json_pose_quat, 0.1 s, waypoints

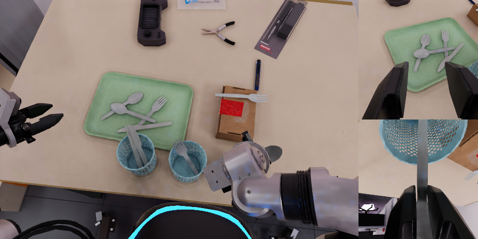R 229 -135 167, 27 -39 -88, 87 49 5, 13. L 283 328 178, 71 -52 -48, -51 -85 15, 40. Camera 96 15 669, 38 5 -92, 12 -99 0
{"right": {"position": [0.229, -0.135, 0.167], "rotation": [0.222, 0.495, 0.834, -0.100], "gripper": 0.013}, "left": {"position": [0.283, 0.328, 0.178], "rotation": [0.198, 0.838, -0.196, 0.470], "gripper": 0.040}}

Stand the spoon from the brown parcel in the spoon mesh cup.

{"right": {"position": [0.229, -0.126, 0.116], "rotation": [0.226, 0.436, 0.859, -0.145], "gripper": 0.000}, "left": {"rotation": [0.197, 0.837, -0.194, 0.472]}}
